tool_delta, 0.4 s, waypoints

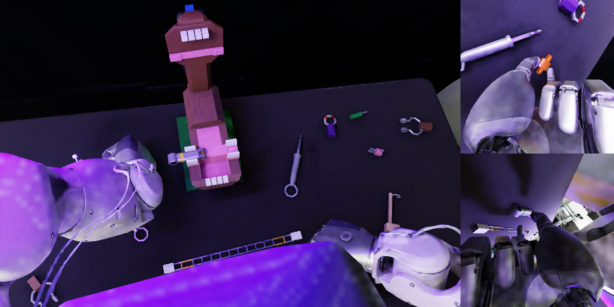R 131 758 97, -46 84 -29, 53 0 -85, 32, tips -49 -71 195, -47 -115 200, -27 -77 97, -7 -80 92, 12 -87 82. L -247 786 310, -64 77 7, 11 0 99, 25, tips -47 75 188, -45 114 194, -27 81 96, -7 82 90, 12 88 79. Camera 798, 0 91 42, 100 0 0

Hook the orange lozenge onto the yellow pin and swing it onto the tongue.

R500500500500500500501t500499500i500501500 L500500501500500500485t501503499i501497499m500500500
